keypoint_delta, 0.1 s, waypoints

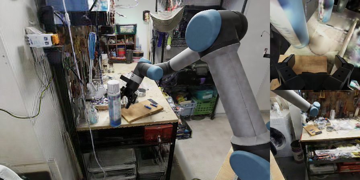R -82 487 805, -49 81 -34, -57 0 82, 85. Camera 560, -1 44 90, 100 1 0

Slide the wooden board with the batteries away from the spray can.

R491506495477500532523500466
